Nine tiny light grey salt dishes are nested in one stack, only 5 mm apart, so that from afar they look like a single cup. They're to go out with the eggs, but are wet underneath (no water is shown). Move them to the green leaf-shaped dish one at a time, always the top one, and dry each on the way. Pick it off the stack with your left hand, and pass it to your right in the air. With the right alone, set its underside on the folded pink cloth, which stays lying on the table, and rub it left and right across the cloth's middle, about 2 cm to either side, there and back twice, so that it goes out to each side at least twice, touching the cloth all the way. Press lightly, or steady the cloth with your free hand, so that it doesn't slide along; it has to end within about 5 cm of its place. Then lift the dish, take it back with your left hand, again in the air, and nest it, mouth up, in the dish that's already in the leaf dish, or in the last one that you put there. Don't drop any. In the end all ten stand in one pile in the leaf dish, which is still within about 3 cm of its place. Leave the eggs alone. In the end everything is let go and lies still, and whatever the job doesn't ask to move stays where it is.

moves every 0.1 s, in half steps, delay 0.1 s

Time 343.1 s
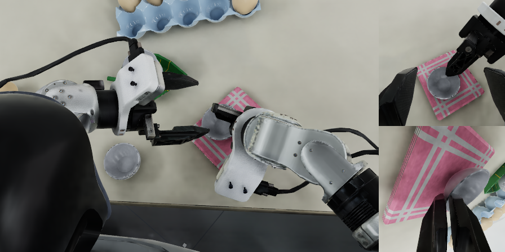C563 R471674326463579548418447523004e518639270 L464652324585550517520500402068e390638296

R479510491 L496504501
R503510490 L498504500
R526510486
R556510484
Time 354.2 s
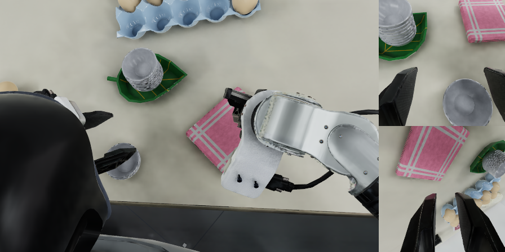C563 R477655321464581546417449525019e525628269 L431667323572552546555497417068e374636265

L494520469506506499500
L498512486504504499500
L499510490
L499506494
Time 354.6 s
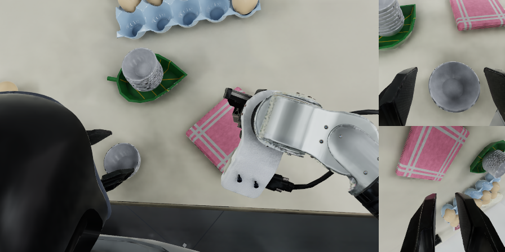C563 R477655321464581546417449525019e525628269 L430669318574550546553500415068e374635258

L499506492
L499506492
L499506492
L499504496
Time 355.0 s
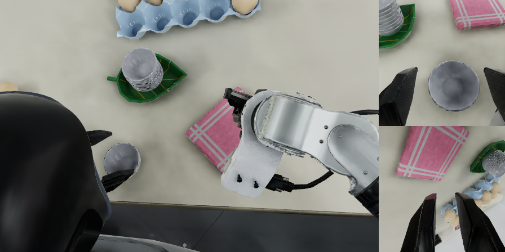C563 R477655321464581546417449525019e525628269 L430669318574550546553500415068e374635258

hold
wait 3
L502510500
L504518499
L502522502
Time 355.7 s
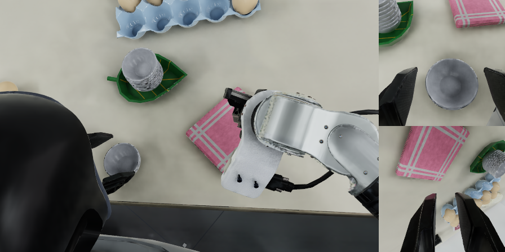C563 R477655321464581546417449525019e525628269 L430671317574550545553499415068e374636258

L502518502
L500510502
hold
hold
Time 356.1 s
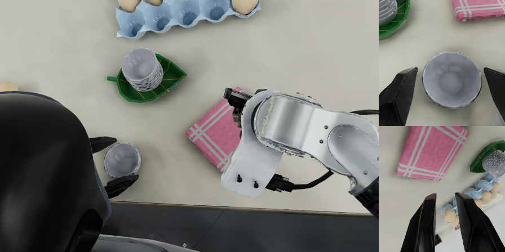C563 R477655321464581546417449525019e525628269 L430674317574550545553499415068e375637258

hold
hold
hold
hold
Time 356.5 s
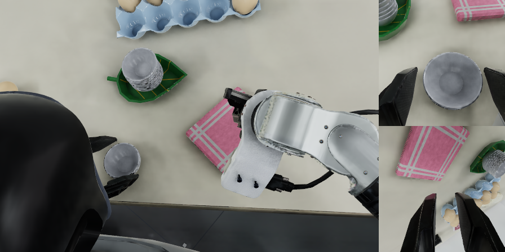C563 R477655321464581546417449525019e525628269 L430674317574550545553499415068e375637258

hold
L500500500500500500477
L500500500500500500477
L500500500500500500488
L500500500500500500490
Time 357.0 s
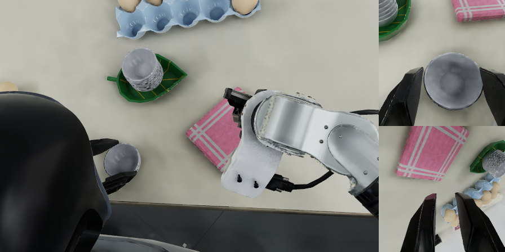C563 R477655321464581546417449525019e525628269 L430674318574550545553499415056e375637258

L500500500500500500490
L500500500500500500490
L500480500
L500460500
L512434502500508498490
L523422503500514498490
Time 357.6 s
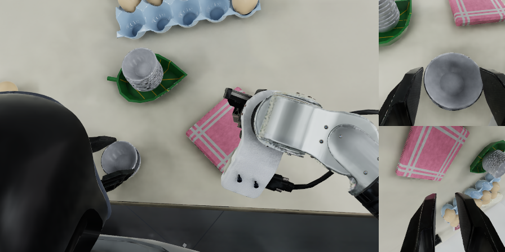C563 R477655321464581546417449525019e525628269 L431670318574550544551500414056e374636260

L568434513500522498490
L607454517498526498490
L632486518494528501490
L632516508487528506490
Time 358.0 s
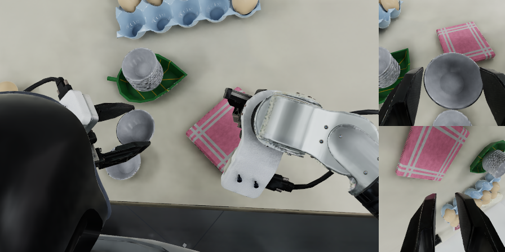C563 R477655321464581546417449525019e525628269 L445656323581546536539504408056e377636275

L622532509487526508490
L609534513491524509490
L575528514495516509490
L548520511497510506490
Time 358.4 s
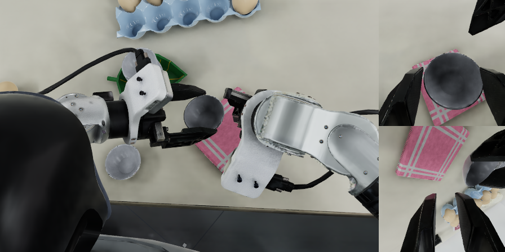C563 R477655321464581546417449525019e525628269 L467658324585548520523500403056e391641293

L519510507
L509502507
L503494506
L503492506
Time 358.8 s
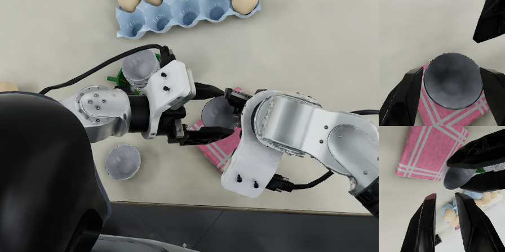C563 R477655321464581546417449525019e525628269 L471661325584551516520498402056e395641296

L505490505
L505490505
L503492504
L502496502
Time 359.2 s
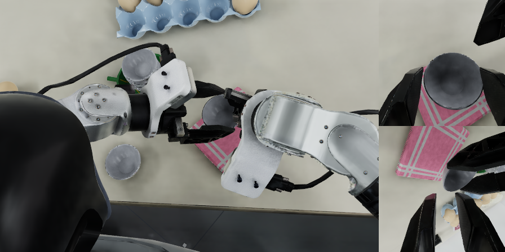C563 R477655321464581546417449525019e525628269 L471660325585551516520499402056e396641297

L500496502
L500496502
hold
hold
hold
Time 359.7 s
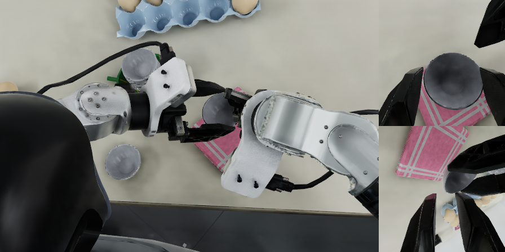C563 R477655321464581546417449525019e524629270 L472660325585550517520499402056e396641297

hold
R496508503
R493514507
R486530514
R485538520
R487534520
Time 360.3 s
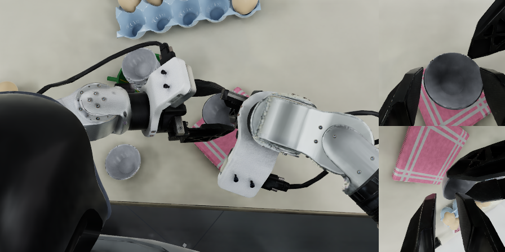C563 R475658322463581546418449525019e523630270 L472659325585550517520499402056e396641297

R494524515
R497512506502500498480
R499506504502498500480
R498502502502498500493
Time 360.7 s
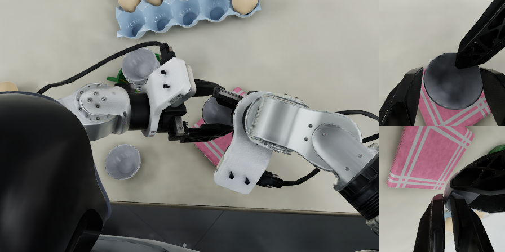C563 R474662324464581546418449525006e521633272 L472659325585550517520499402056e396641297

hold
hold
hold
L502500500500500500514
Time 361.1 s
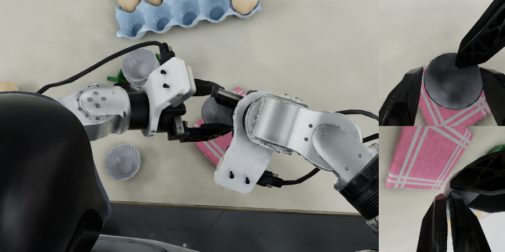C563 R473662325463581547418449524004e521633272 L471660326585551517520499402056e396641297

L502500500500500498513
L502500500500500500509
hold
L498504500
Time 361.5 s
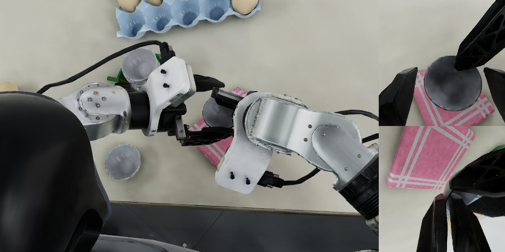C563 R474662325464581547417449524004e521633272 L472659326585550517520500402068e396641297

hold
R500512500 L492496497
R500526498 L483488496
R502554498 L467474493
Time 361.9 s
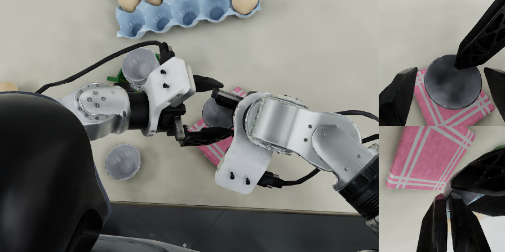C563 R473663325464581546417449524004e521633271 L471659326585551517520500402068e395641297

R502572498 L456468490
R502562500 L464470489
R502542500 L477478491
R490520499 L487490494
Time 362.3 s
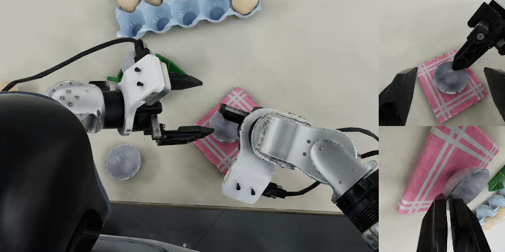C563 R474673324464581547418449525003e520637269 L465654325585550518520500402068e391639296

R482512499 L492498497
R477510497
R477510495 L498504498
R477510495 L498504498
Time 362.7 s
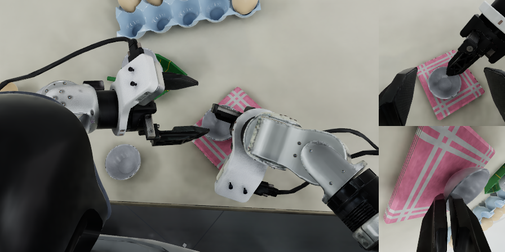C563 R470674326463579548418448524003e518639270 L464653324585550517520500402068e390638295

R477510493
R503510490
R526510486
R558508484
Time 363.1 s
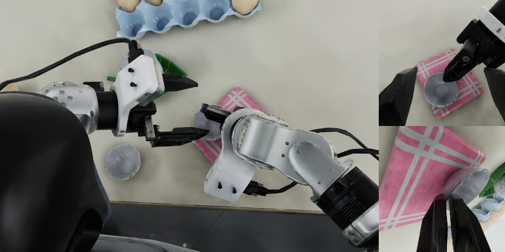C563 R468674326462579549418447523003e517639271 L464653324585550517520500402068e389638295

R576508483
R573508486
R559508488
R523510491
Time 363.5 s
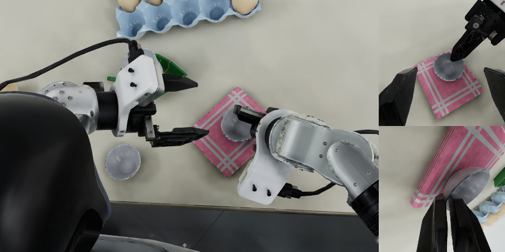C563 R479674324462579548418447522003e522634267 L464653324585550517520499402068e389638295

R493510495
R473510496
R467510495
R467510493
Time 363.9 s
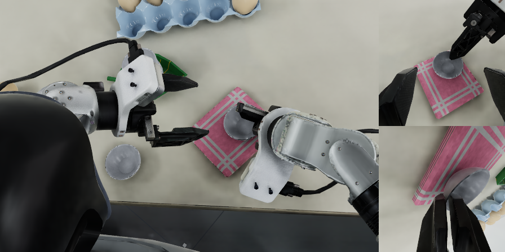C563 R478674325463579549418447524003e522635267 L464653324585550517520499402068e389638295

R467510493
R467510493
R467510493
R467510493
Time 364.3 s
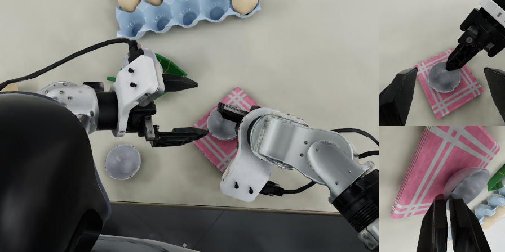C563 R472674326463579549418447524003e519638269 L464653324585550517520499402068e389638295

R465510493
R495510491
R524510486
R558508484
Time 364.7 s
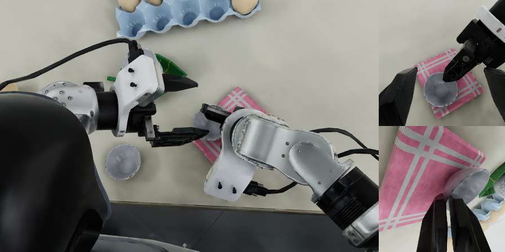C563 R468674326462579549418447523003e517639271 L464653324585550517520499402068e389638295

R576508483
R572508484
R561508487
R521508491
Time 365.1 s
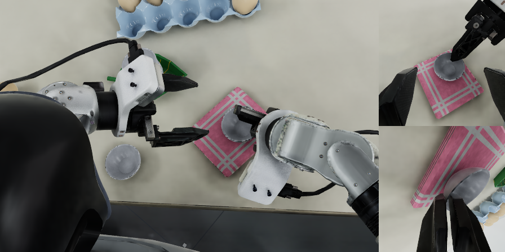C563 R479674324462579548418447522003e522634266 L464653324585550517520499402068e389638295

R493508495
R473510496
R467510495
R473496494
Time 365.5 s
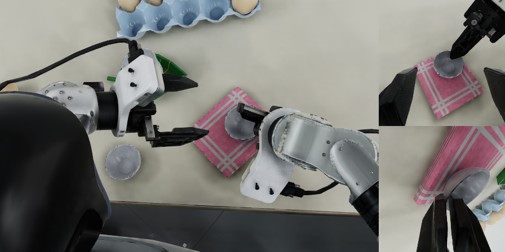C563 R478674325463579549418447524003e522634267 L464653324585550517520499402068e389638295

R483480492
R485452494 L508506503
R482426501 L517514506
R486432502 L534528509
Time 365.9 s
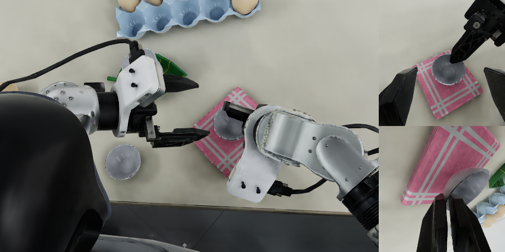C563 R476671324465581546417450524003e521635269 L464653324585550517520499402068e390638295

R490452497 L545534516
R496478499 L538530513
R500490500 L526522511
R502496500 L513510506
